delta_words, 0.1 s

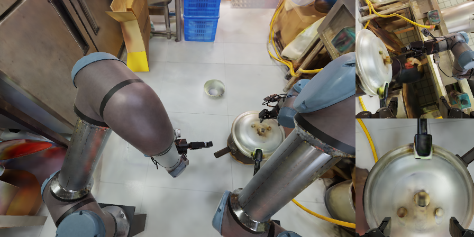R 469 819 420, 0 100 4, -97 -1 23, 87. L 128 780 282, 100 2 6, 4 -96 -28, 66. Camera 1209, -3 87 49, 100 4 0

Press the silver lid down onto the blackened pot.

R left 11 down 43 near 6 tipnear 2 L right 0 close 1
